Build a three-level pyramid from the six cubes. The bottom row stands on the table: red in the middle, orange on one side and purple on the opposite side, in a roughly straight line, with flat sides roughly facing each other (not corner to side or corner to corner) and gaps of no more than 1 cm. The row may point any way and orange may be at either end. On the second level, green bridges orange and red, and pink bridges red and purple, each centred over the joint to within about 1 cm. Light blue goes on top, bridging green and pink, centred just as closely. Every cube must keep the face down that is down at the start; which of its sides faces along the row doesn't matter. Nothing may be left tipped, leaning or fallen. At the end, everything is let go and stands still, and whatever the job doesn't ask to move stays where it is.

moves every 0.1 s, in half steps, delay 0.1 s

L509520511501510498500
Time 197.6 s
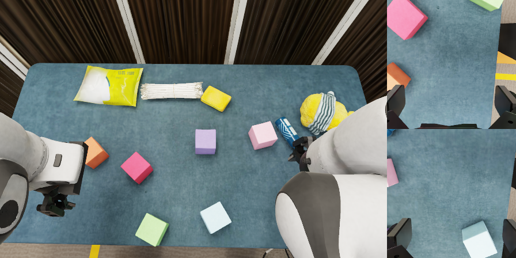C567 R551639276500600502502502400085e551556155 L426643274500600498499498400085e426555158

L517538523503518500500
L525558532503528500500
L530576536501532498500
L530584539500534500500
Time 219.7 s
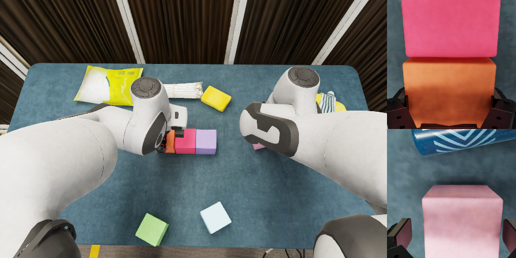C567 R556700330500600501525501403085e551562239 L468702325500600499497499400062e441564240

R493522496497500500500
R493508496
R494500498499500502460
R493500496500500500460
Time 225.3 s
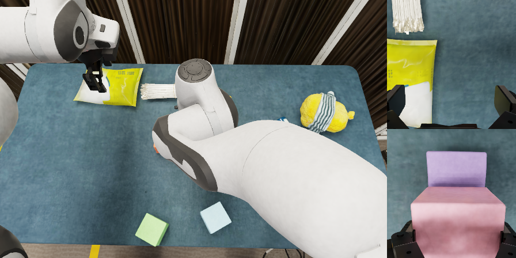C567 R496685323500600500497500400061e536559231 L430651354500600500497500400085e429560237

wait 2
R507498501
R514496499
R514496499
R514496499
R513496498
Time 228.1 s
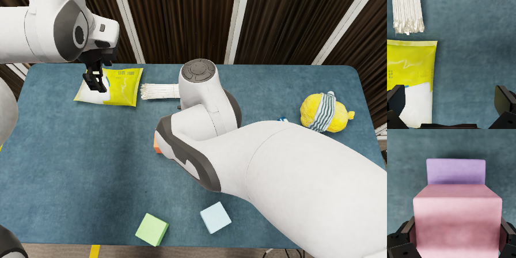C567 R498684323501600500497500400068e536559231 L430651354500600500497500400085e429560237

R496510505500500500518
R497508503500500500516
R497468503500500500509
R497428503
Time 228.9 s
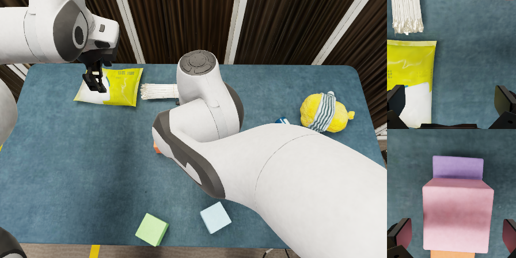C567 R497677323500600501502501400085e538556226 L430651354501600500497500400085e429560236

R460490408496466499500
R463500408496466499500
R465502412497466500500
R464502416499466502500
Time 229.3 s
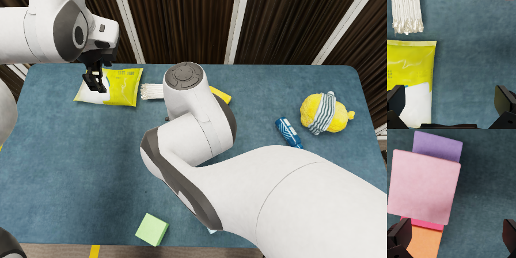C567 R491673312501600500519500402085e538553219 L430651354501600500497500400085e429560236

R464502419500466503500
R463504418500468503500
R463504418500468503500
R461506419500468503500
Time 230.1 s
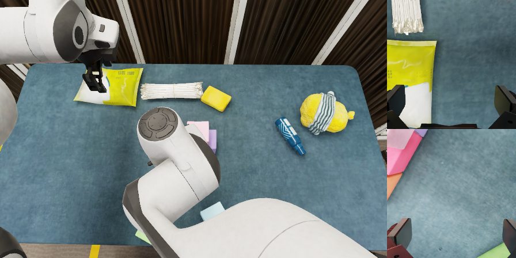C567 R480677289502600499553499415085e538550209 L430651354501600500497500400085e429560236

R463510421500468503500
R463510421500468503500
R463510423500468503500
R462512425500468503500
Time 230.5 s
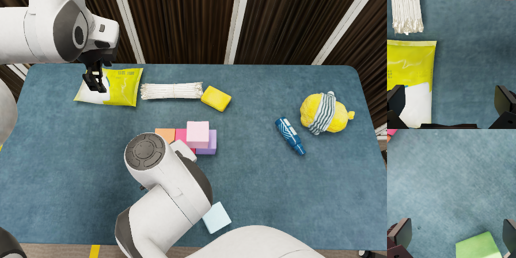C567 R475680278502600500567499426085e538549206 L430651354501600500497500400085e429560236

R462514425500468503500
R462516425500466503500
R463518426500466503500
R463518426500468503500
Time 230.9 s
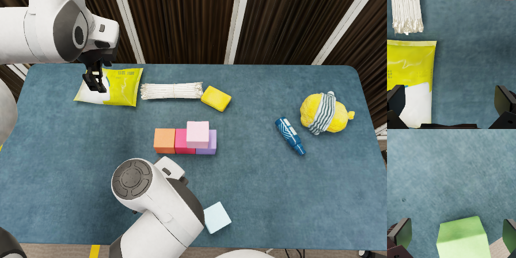C567 R470684267502600500579499439085e537549203 L430651354501600500497500400085e429560236

R473510448500478503500
R474510454500480503500
R476512461500480503500
R476514461500482503500
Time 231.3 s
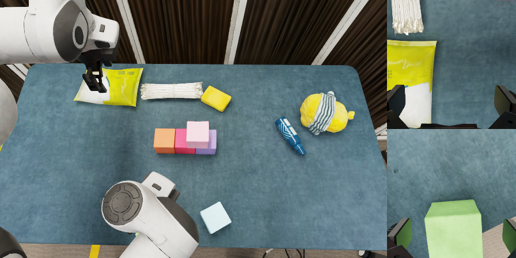C567 R467686259502600500586499450085e536549202 L431651354501600500497500400085e429560236

R478510468500486503500
R479514472500492503500
R481516479
R483518483
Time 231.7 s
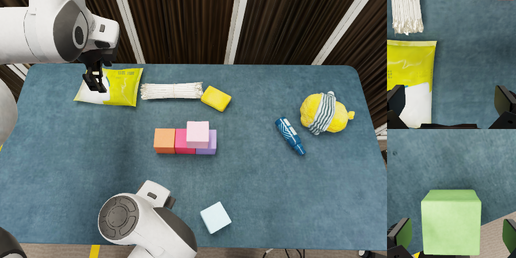C567 R465688255501600501590499456085e536549202 L431651354501600500497500400085e429560236

R482518484
R482520484
R480520483
R480520483
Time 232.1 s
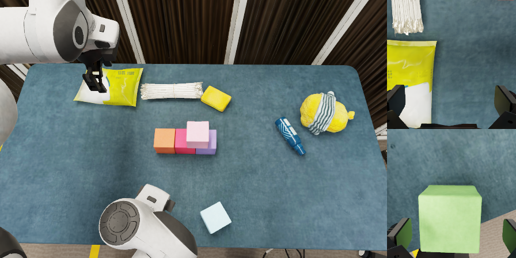C567 R465690253500600501590500457085e535549202 L431651354501600500497500400085e429560236

R480516486
R482512490
R484508494
R487506497
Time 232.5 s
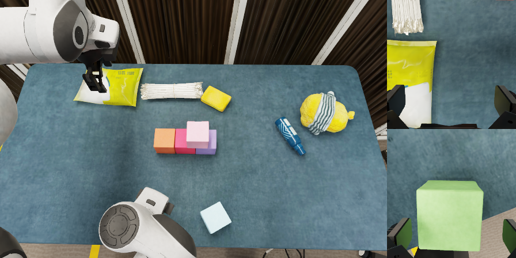C567 R464692251500600500590500457085e534550203 L431651354501600500497500400085e429560236

R487504497
R487504497
R489502498
R492500501
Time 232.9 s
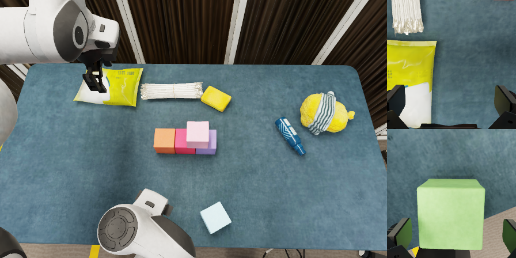C567 R463692251500600501590500456085e533550204 L431651354501600500497500400085e429560236

R493500505
R496498505
R499498504
hold
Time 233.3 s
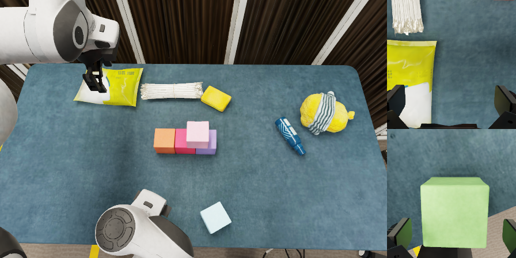C567 R462692251500600501590500456085e533550204 L431651354501600500497500400085e429560236

hold
hold
hold
hold
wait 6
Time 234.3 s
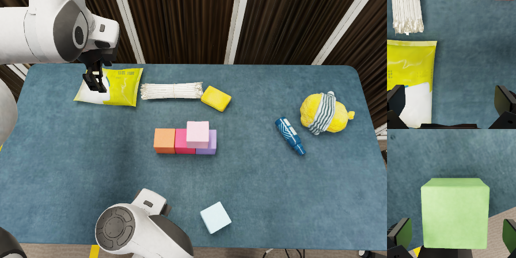C567 R462692251500600500590500456085e533550205 L431651354501600500497500400085e429560236

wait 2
R493522505
R488546508500500503500
R485562508
R484572507
R487562502
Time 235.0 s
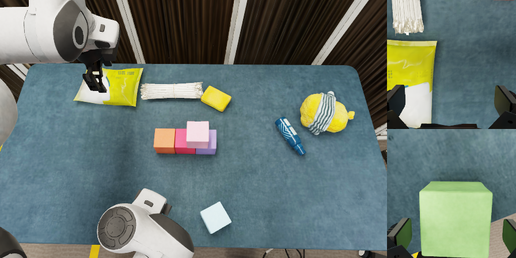C567 R462696252501600501590500457085e531551208 L431651354501600500497500400085e429560236

R487548500
R489528498
R490514497500502503500
R490506497502502501460
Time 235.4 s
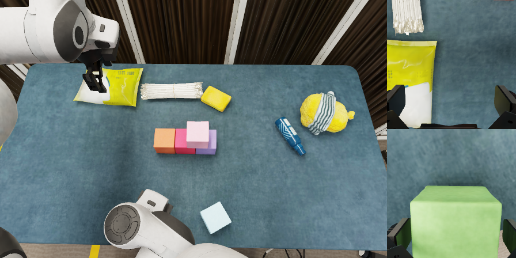C567 R462703252501600499590499457085e527554214 L431651354501600500497500400085e429560236

R493504496502502501460
R493504496502502501460
R494504495502502501468
R496482505502502501477
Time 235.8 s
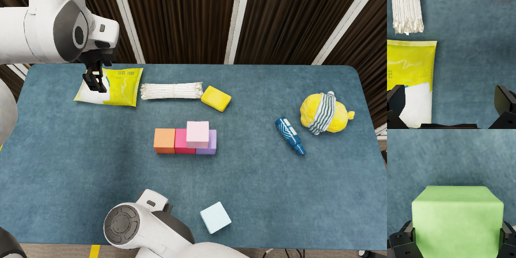C567 R462703252501600500590499457063e527554214 L431651354501600500497500400085e429560236

R498458514502504501479
R503446542502502501479
R509438563500502503479
R512438579
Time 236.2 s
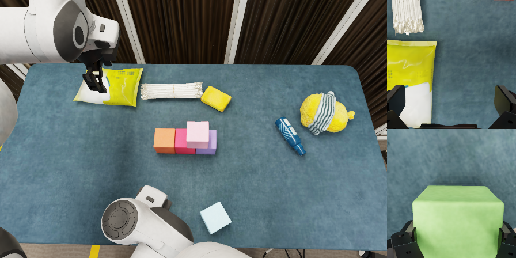C567 R462700256501600500590499456062e528553213 L431651354501600500497500400085e429560236

R512454560
R508466546499484502490
R504476530499466502490
R500480524499454502490
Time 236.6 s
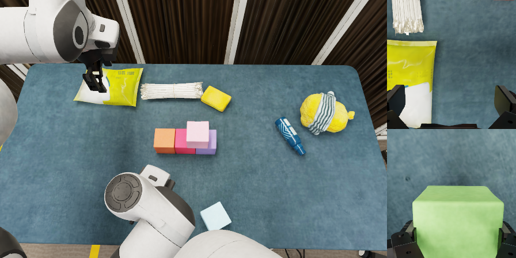C567 R464693266501600501591500459062e531552212 L431651354501600500497500400085e429560236

R502480525499450502490
R502480528499448502490
R502482528496446502490
R501482530496446502490
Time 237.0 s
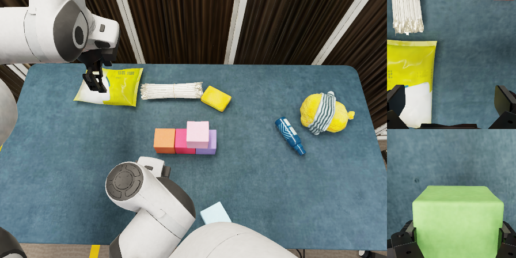C567 R465691271501600501599499483062e532552213 L431651354501600500497500400085e429560236

R501484530497446503490
R498484530497446503490
R498486527497444503490
R495488527496444502490
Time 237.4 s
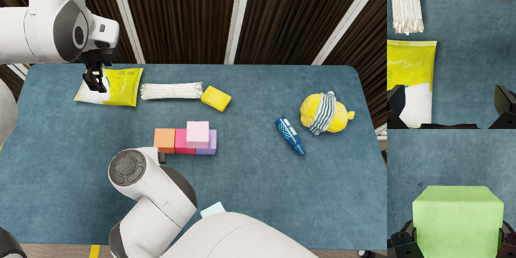C567 R467688277501600501599499511062e533552214 L431651354501600500497500400085e429560236

R495490527496444502490
R494492529496444502490
R494492529496444502490
R492494530497444503490
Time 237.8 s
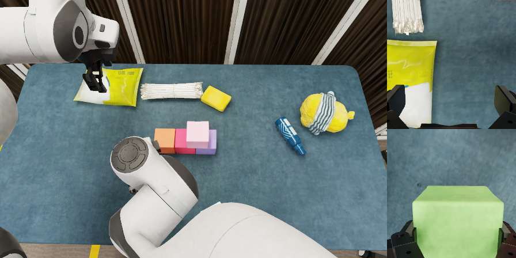C567 R468686282501600501592498538062e533552215 L431651354500600500497500400085e429560236

R492494530497444503490
R492494530496444502490
R492494530496444502490
R491494532496444502490
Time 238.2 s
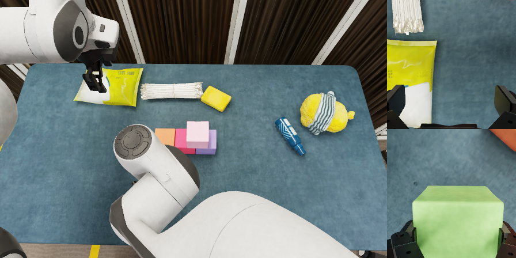C567 R469684287501600501578498562062e534553216 L430651354500600500497500400085e429560236

R491496532497444503490
R491496532499444502490
R491496532499444502490
R493496533497442500490
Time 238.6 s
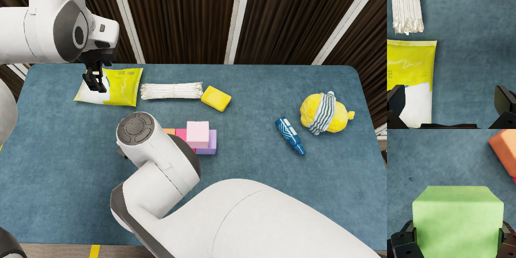C567 R470682292500600501559499581062e534554219 L430651354500600500497500400085e429560236

R493496533497442500490
R493496536497442500490
R493496536499442502490
R491496535499442502490
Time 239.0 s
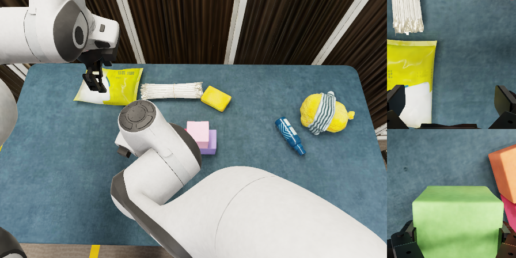C567 R471681297501600501537499593062e535554221 L430651354500600500497500400085e429560236

R491498535499444502490
R494494553499456502490
R497492571499470502490
R498490588499480502490
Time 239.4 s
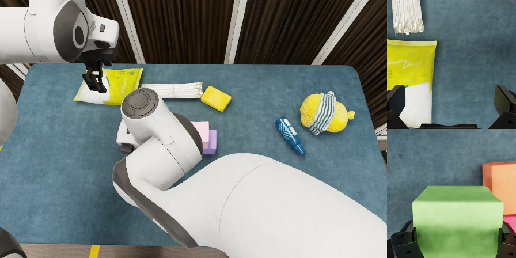C567 R472679304501600501510499599062e535556224 L430651354500600500497500400085e429560236

R494494569497488503490
R494500566496492502490
R493504563497494500490
R491506547
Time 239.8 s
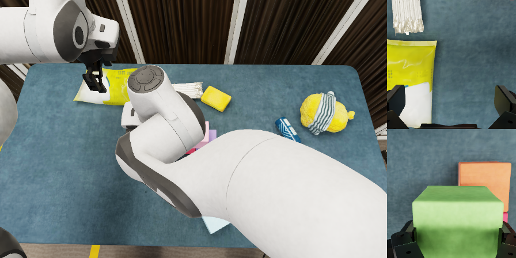C567 R474677315500600501505499600062e536558229 L430651354500600500497500400085e429560236

R491516547
R490524542
R492528540
R496530529
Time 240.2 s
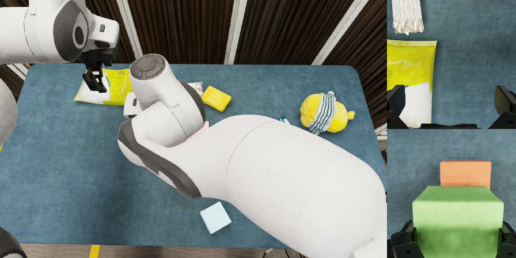C567 R475678322501600501504499600062e535561234 L430651354500600500497500400085e429560236

R501530517
R503526508
R503522503
R502520501
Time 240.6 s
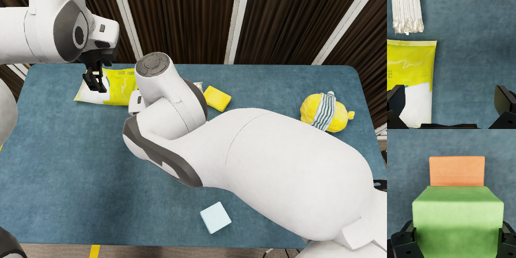C567 R477681324501600499504501600062e535563237 L430651354500600500497500400085e429560236

R502520501
R503520500
R498518499
R496514499
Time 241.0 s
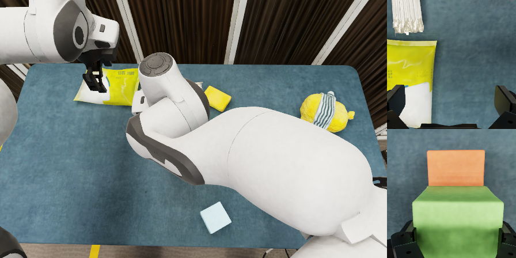C567 R478683324502600499504501600062e535563238 L430651354500600500497500400085e429560236

R493512496503496505490
R490510497503496505490
R491510495
R491510495
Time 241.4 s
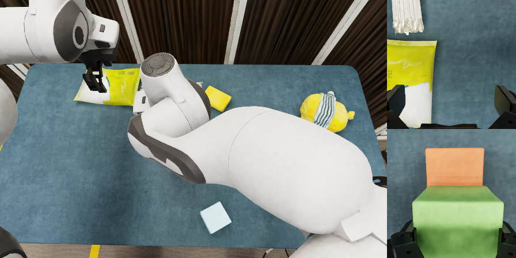C567 R479683325502600499504501600062e536564238 L430651354500600500497500400085e429560236

R492510493
R494506495
R495502496
R494498498
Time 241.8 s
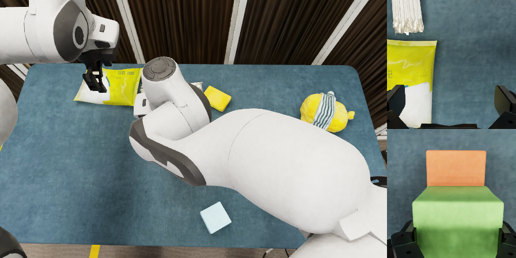C567 R478684324500600500503500600062e536564238 L430651354500600500497500400085e429560236

R496496499
R497496500
hold
hold
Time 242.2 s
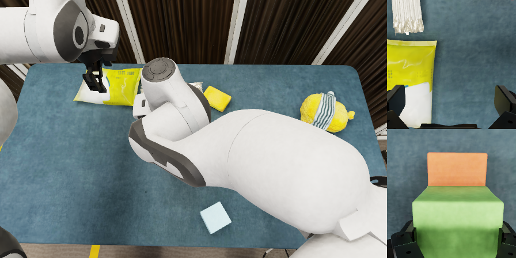C567 R478685324500600500502500600062e536564238 L430651354500600500497500400085e429560236

hold
hold
hold
hold
hold
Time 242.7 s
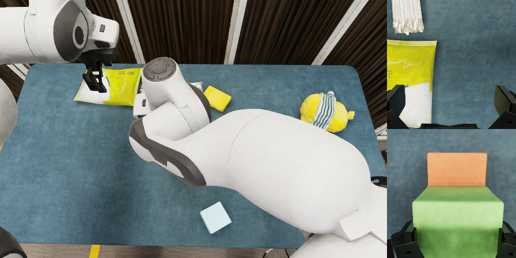C567 R478685324499600500503500600062e536564238 L430651354500600500497500400085e429560236

hold
R493502502501502498514
R489506504
R489508504501502498507
R489510504
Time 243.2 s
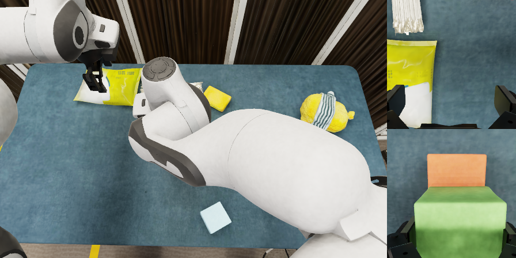C567 R477684324499600500503500600071e536564238 L430651354500600500497500400085e429560236

R492510503
R493512502
R495512503500502497517
R494510500500502497517
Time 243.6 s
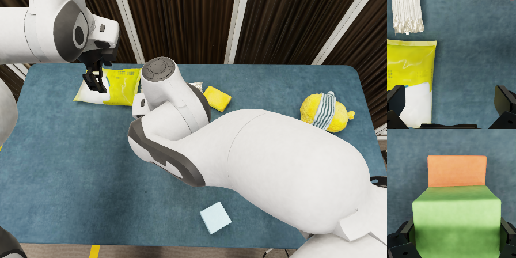C567 R477684324499600500502500600070e536563238 L430651354500600500497500400085e429560236

R494470500500502497514
R494430500500502497505
R507414480500496497500
R522408459500490497500
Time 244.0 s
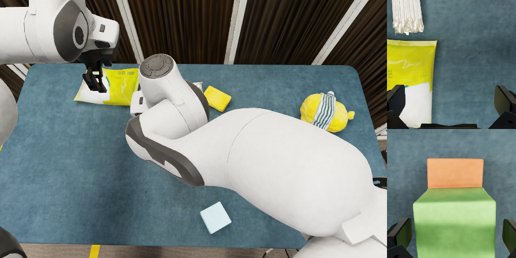C567 R476682325499600500502500600085e536563238 L430651354500600500497500400085e429560236

R542438430500484497500
R557470409498482496500
R566496393498480496500
R557506409498484496500
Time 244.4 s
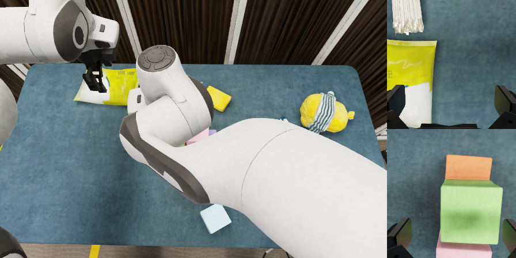C567 R478671318498600500495500600085e538557228 L430651354500600500497500400085e429560236

R554512412501484498500
R553516414503484497500
R558518408504482498500
R551514422504486498500
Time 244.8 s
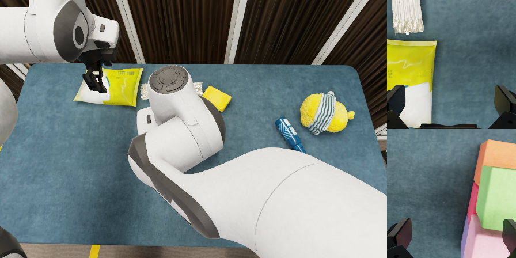C567 R485672307499600498486502599085e540553219 L430651354500600500497500400085e429560236

R552516421504486498500
R552516418504484498500
R554522412504482498500
R547518427506486500500
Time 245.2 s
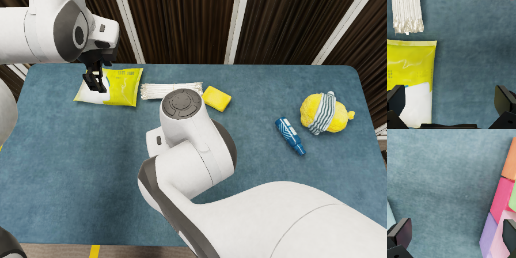C567 R490676296499600498478502597085e541550210 L430651354500600500497500400085e429560236

R548518425506486500500
R549520421506484500500
R550524414506482500500
R541518427506484500500
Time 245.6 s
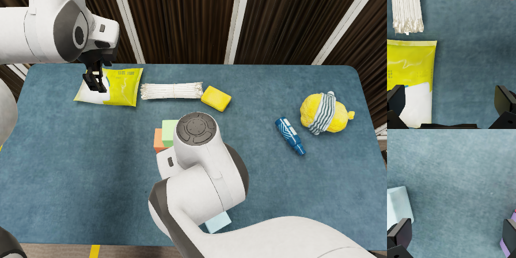C567 R496679286499600498470502595085e541548202 L430651354500600500497500400085e429560236

R543520426506484500500
R544522424506482500500
R548526420506482500500
R542522430506484500500
